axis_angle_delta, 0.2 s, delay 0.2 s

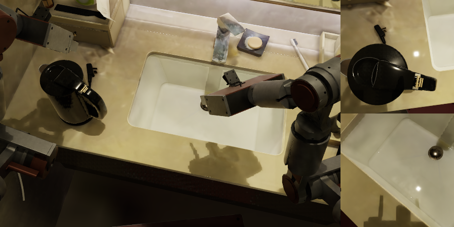R 463 -130 224, 49 31 -81, 35 -93 -14, 76. L 574 239 338, 44 -21 -87, -42 -91 1, 84. Camera 65 30 947, 44 -4 -90, -10 -100 0

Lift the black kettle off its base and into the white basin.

right position: 3.3 15.3 1.3; rotation: 0.02 -0.55 0.84 20.6; gripper: 7.6
left position: -0.1 0.0 -0.2; rotation: 0.63 0.28 -0.73 0.3
